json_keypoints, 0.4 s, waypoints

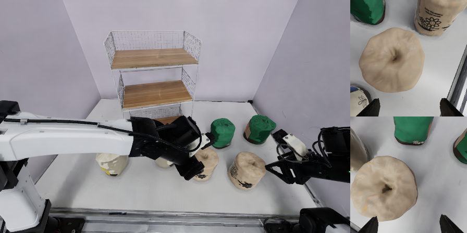R 175 -341 162, 55 32 -77, 49 -87 0, 70. L 175 -63 155, 24 -55 -80, -90 -43 3, 71. Camera -87 6 590, 76 0 -66, 2 -100 2
{"right": {"points": [108.6, -378.8, 254.0, 152.8, -301.9, 161.6, 197.4, -380.2, 161.6]}, "left": {"points": [145.9, 2.5, 251.1, 133.8, -83.2, 156.4, 215.4, -43.8, 153.7]}}

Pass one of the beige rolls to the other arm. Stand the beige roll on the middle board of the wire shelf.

{"right": {"points": [108.8, -379.0, 254.0, 153.1, -302.2, 161.5, 197.4, -380.3, 161.5]}, "left": {"points": [144.9, -9.4, 255.4, 135.1, -96.9, 162.3, 217.0, -59.7, 162.2]}}
